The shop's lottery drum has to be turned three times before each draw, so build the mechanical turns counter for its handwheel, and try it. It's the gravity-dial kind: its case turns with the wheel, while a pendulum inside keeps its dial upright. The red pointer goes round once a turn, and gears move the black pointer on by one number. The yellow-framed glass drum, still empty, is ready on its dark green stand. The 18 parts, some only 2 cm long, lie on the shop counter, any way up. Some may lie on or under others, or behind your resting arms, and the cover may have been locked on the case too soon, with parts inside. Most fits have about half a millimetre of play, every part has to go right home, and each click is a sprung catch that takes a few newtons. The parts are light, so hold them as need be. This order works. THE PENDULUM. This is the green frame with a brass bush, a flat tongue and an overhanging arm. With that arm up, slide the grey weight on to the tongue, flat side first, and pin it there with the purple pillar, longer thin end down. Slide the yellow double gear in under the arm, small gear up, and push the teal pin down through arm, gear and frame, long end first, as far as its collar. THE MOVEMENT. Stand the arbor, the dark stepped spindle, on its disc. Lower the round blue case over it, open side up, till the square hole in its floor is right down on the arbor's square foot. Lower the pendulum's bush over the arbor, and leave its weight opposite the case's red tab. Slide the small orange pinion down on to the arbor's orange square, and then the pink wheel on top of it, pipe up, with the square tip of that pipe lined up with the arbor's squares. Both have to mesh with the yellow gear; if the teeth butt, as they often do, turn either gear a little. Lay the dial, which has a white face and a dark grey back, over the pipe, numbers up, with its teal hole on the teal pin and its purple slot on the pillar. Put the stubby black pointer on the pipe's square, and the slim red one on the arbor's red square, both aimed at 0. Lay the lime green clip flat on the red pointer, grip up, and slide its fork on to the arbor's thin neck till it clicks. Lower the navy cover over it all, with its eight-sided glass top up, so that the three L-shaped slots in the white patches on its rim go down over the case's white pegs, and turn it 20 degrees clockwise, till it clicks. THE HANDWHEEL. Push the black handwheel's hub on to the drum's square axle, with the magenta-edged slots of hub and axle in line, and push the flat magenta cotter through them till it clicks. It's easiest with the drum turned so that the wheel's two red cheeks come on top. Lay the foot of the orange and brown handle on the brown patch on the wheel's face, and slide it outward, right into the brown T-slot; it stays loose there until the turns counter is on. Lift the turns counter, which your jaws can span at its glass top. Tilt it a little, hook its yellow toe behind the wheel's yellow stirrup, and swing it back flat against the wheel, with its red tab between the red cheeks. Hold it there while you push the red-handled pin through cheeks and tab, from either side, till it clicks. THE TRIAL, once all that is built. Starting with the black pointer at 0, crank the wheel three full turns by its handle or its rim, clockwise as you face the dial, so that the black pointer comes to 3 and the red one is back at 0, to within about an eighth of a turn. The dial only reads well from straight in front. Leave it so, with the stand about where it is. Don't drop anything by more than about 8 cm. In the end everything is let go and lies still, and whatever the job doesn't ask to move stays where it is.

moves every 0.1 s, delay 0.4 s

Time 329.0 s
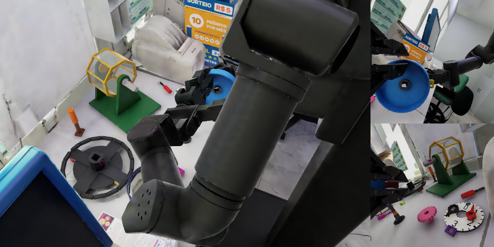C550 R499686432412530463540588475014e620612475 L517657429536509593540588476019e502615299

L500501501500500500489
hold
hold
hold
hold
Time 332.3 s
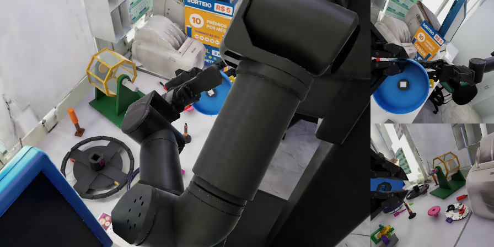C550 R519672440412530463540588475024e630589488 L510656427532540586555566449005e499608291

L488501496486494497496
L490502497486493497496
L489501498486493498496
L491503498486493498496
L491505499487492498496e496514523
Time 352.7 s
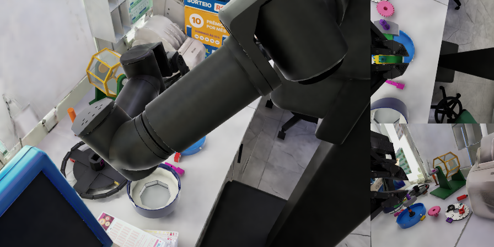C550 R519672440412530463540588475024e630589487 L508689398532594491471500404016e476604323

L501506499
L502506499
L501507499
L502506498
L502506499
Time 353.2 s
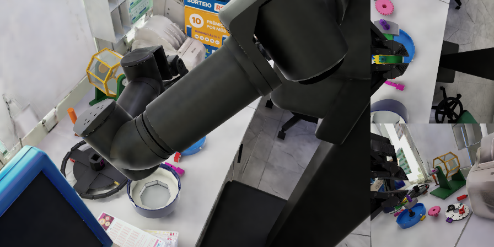C550 R519672440412530463540588475024e630589487 L508692398532594491471500404016e477605324

L502507499
L501506499
L501506498
L501508499
L502506499
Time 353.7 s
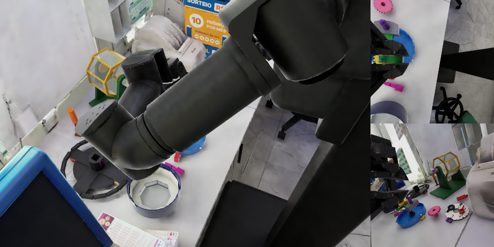C550 R519672440412530463540588475024e630589487 L508694398532594491471500404016e477605324

L502503499
L501502499
L501502498
L501501498
hold
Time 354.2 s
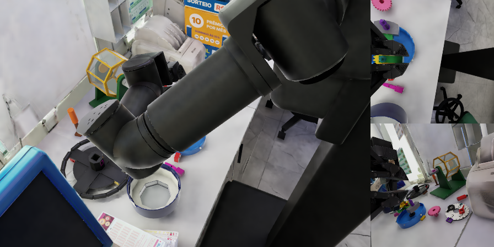C550 R519672440412530463540588475024e630589487 L508696398532594491471500404016e478606325

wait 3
L501500500
L501501499
L501504499
L500506499
L500504500
L500504501
L500506501
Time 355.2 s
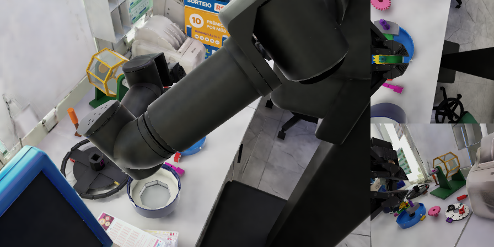C550 R519672440412530463540588475024e630589487 L508697397533594491471500404016e478606325

L500506500
L500506500
L500506500
L500505500
L500505500
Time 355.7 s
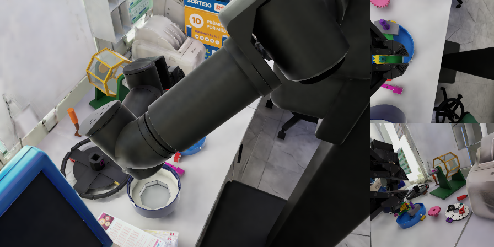C550 R519672440412530463540588475024e630589487 L508700397533594491471500404016e478607325

L500507501
L500505500
L500505500
L500507500
L500505500
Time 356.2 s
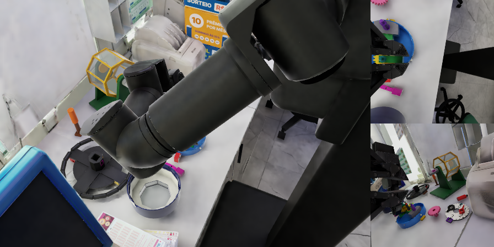C550 R519672440412530463540588475024e630589487 L508702397533594491471501404016e479608326

L500502500
hold
L500500500
hold
hold
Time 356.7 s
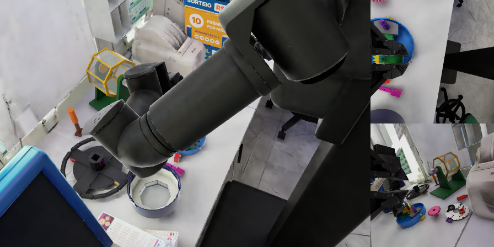C550 R519672440412530463540588475024e630589487 L508704397533594491471501404016e479608327

hold
R505505505507500499500 L500500500500500500514
R511509509515500498500 L500500500500500500514
R515510510517500498500 L500500500500500500511
R515511509517501497500
R515512510517501496500 L495487501
R515510508516500497500 L490473503
R516511508516499497500 L484466505
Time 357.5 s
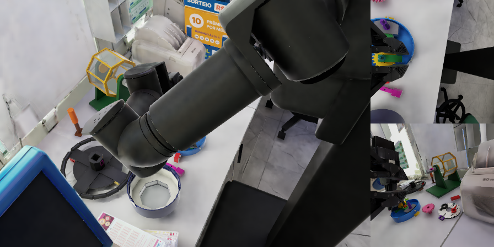C550 R521674442412535467541590486024e631588488 L508704397533594491471501404024e479608327

R515511508516500496500 L484466505
R510507504509500497500 L489479503
R510506504509500497500 L489483503501497501500
R512509509515499496500 L490479502500495501500
R515512509515499494500 L489483503500490503500
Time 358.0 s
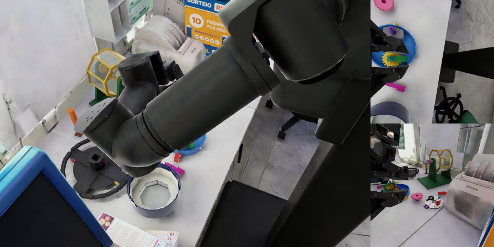C550 R529680449414549482546587518024e635585485 L505694398534594490471500404028e477605325

R516513510515498494500 L491491503501486504500
R515512510516498494500e508501489 L495498500501484503500
R516512510516498493500e508502488 L496500499500483503500
R516512511515498493500 L496501497500482503500
R515512512516497493500 L497500497501482503500e512507482
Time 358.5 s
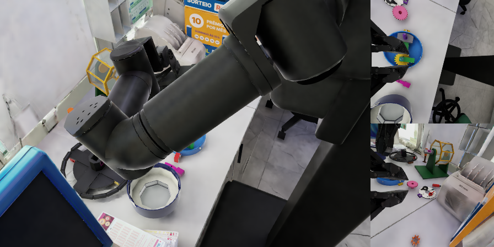C550 R534685453418558494551576540024e637585482 L501685400531595494482500402028e475602321

R515512511515497492500 L496500495500482503500e513508482
R514511511514497492500 L497501494499482502500
R513511511515496492512 L495501492499482502500
R514512511515496491512 L493500490500482502500
R513511510514496491509 L492499488500482502500
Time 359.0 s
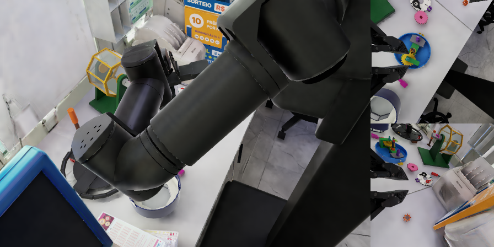C550 R542691459426567508556554563024e639586479 L497685400525597504515501401028e479604313

R512511510513495491500 L492500485499482502500
R513511511513495490500 L492500483498483502500
R512511512514495490500 L492500481498483502500
R504516513511496492500 L491499479498482502500
R497522514508497494500 L492499476498482501500
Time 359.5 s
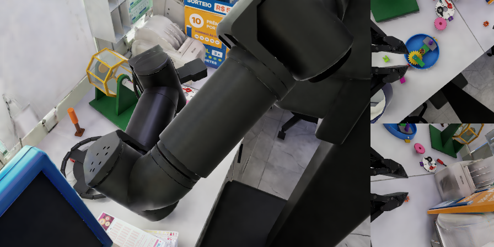C550 R550696465436574523557525578036e639587478 L493685396518598511547501412028e484605305

R494513510505499497500e499512492 L491498472498482502500
R496503504e501505494 L491499468497482502500
R498499501 L493499467497483501500
L495498469497486501500
L496498473498489501500
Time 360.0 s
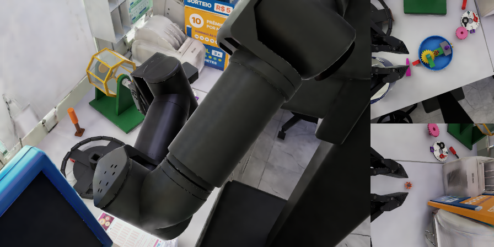C550 R553705470446577533553501585036e638591477 L488684385511599512574500432028e489604298

L497499479498491501500
L497499482498493501500
L497499487499495500500e510499491
L497499488499496500500e509499492
L500501489499496500500
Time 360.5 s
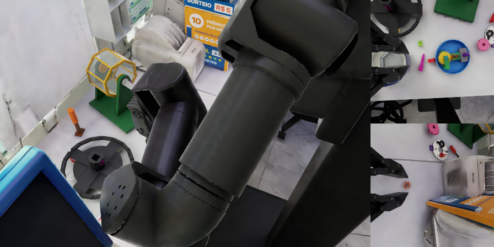C550 R552705471446577534553500585036e638592476 L485684371505599510589500454028e494601289

L499500491499497500500
L498500492500497500500
L497499492500497501500
L499499492499497501500
L499500495
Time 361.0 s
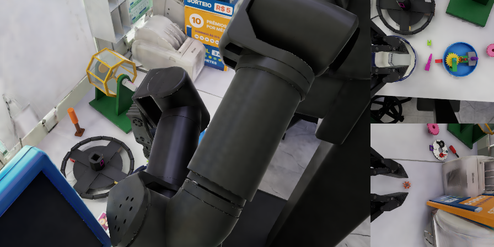C550 R552705471446577534553500585036e638592476 L484683365504600509592500461028e497601286

L499500498
hold
hold
hold
hold
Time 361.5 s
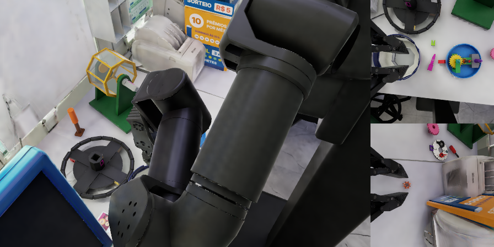C550 R552705471446577534553500585036e638592476 L483683362503600508594500466028e498600284

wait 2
R498502501
R497505502
R495506504
R496505503
R496504502
R496506502
R496506502
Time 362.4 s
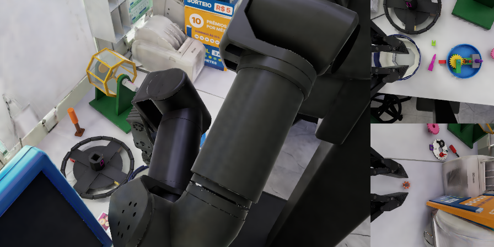C550 R552706471446577534554500584036e638593476 L483683362503600508594500466028e498599284

R497505502
R496505501
R496506502
R495506502
R497505502
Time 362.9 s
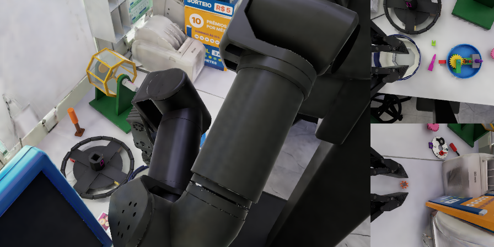C550 R550708473446577535554500584036e637595475 L483683362503600508594500466028e498599284

R498503500500499501476
R499501500500499500476
R499500500500500500482
R499500500500500500491
R499500501500500500491
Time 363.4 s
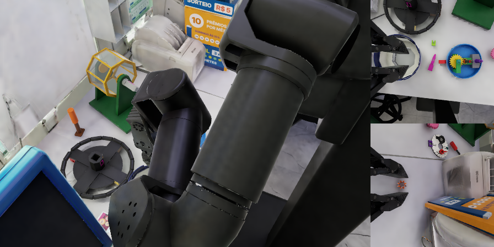C550 R548710474446577534553500585033e636597474 L483683362503600508594500466028e498599284

R500500501500500500491
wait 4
R498483497500498500490
R495465493499496499490
R489469484499491497490
R483480477499486496490
R479487473499483496490
R475488473499482497490
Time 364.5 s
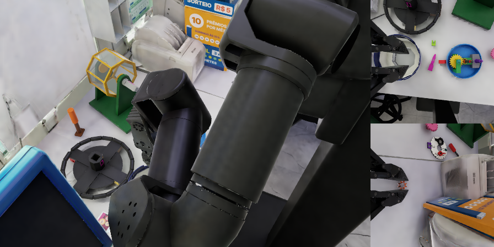C550 R548706473446577533552500585022e635595477 L483683362503600508594500466028e498599284

R475489472499482497490
R474489472499483498490
R473489472499482499490e488509505
R474488472499482499490
R473488473499483500490
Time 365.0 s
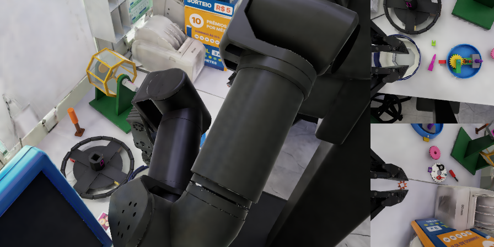C550 R540698461445582517527498596022e630590487 L483683362503600508594500466028e498599284

R472488472498482500490
R472488472498482501490
R471487473499483502490
R473488472499482502490
R472488471498482503490
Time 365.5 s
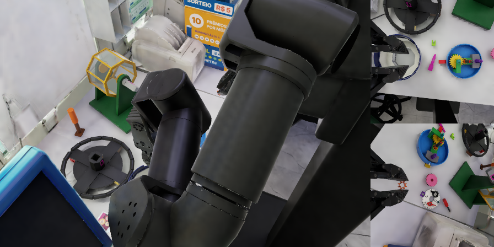C550 R529694446447585497494500600022e623594490 L483683362503600508594500466028e498599284

R472488472498483503490
R474488471498482503490
R473488471498482505490
R474489472498483505490e473514498
R476491472498483504490
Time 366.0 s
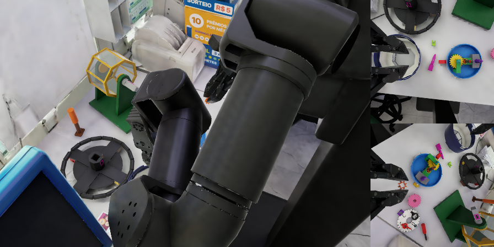C550 R519690432450584479464502593022e613602491 L483683362503600508594500466028e498599284

R477491475498485504490
R484493484499490503490
R487496486499492503490
R488499486499492503490
R489499487499492503490
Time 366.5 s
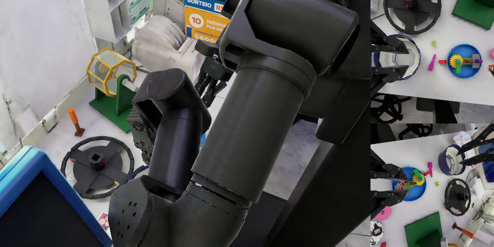C550 R508685417455580460436503577022e600609491 L483683362503600508594500466028e498599284

R492499491499495502490
R496503495
R498506497
R499507498
R499507498
